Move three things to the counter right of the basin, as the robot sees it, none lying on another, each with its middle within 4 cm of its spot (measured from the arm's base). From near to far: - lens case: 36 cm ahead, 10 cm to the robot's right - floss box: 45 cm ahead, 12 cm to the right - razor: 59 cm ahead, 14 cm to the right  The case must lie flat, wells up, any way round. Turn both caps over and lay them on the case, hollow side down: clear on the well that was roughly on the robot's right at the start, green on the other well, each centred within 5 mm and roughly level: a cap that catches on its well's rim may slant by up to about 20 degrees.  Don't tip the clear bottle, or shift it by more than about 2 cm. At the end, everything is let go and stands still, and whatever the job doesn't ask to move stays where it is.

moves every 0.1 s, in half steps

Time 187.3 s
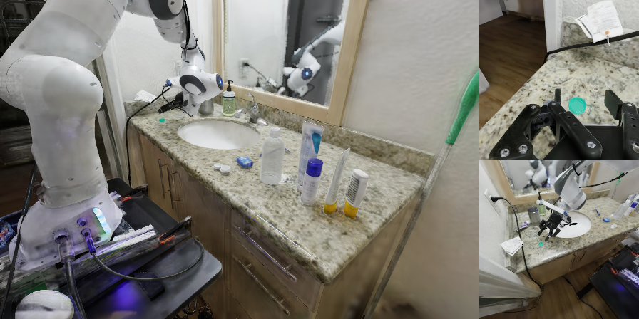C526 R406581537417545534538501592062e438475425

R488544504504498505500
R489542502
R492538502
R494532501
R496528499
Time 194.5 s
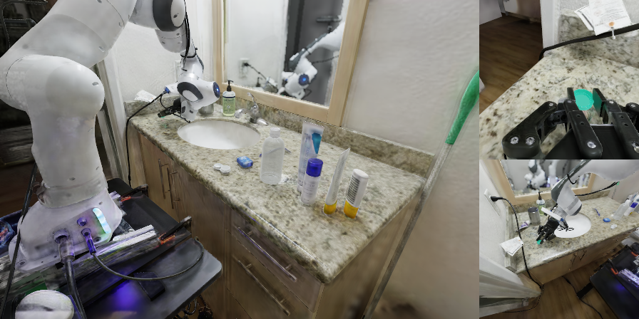C526 R401588540416543535538499593030e438481429

R498490484
R498490484
R498490484
R499488487
R499490490
R500494493
R499498494
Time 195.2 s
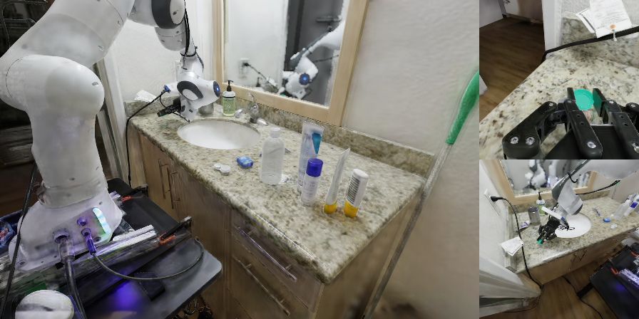C526 R401586539416542534538500593030e438480428

R499500494
hold
hold
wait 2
R508484491495500490490
R516470482489500483490
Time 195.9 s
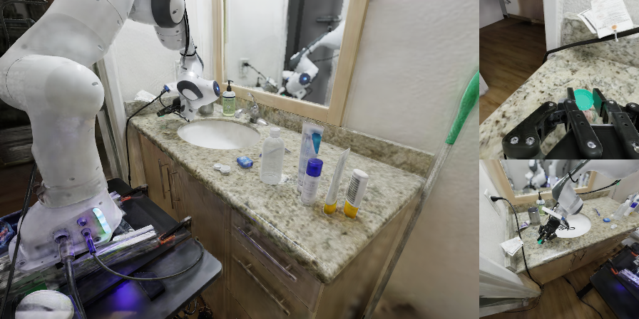C526 R401586538416543533537501593030e437478427

R537468462483502472490
R552472446478504464490
R564484432477506459490
R567494424475506457490
R566502421475506457490
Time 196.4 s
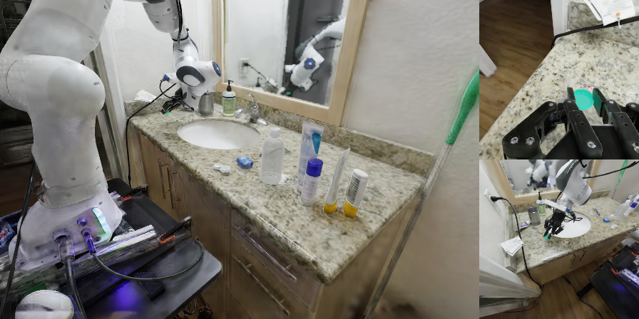C526 R411581528426562527539507592030e433467420

R565504423475506457490
R564506425475506457490
R564506427475506457490
R564504427478506457490
R565502430478504457490
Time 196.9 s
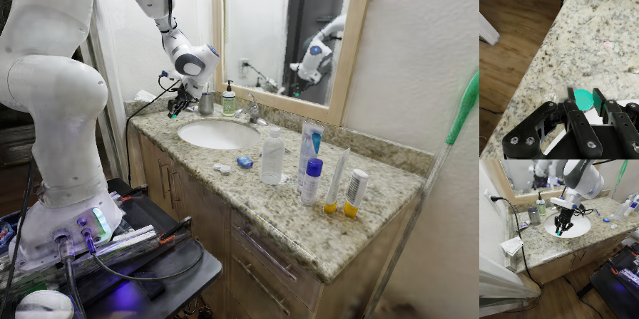C526 R424582514444581517544512589030e427458412

R565500430480504458490
R564500432479504460490
R564500435480504461490
R563500436480504461490
R565500437481504459490
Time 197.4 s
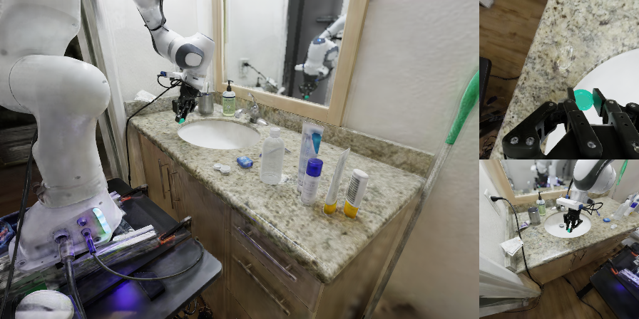C526 R436582499465593503549516585030e423453405

R564498439481504459490
R564496442481504459490
R567496446481502459490
R569496450482502462490
R570496452482502462490
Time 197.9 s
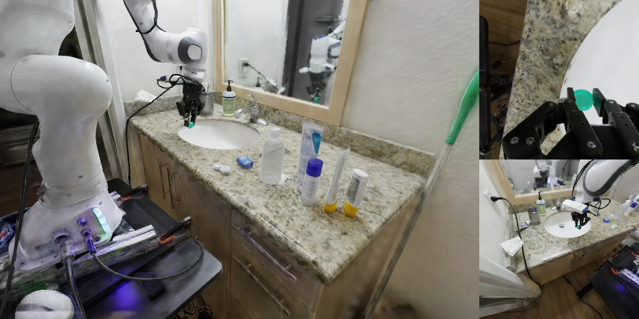C526 R450583485488599489556516581030e421450401

R571496453481502464490
R573494454479500462490
R573492457478500464490
R576492461478500464490
R580492466478500464490
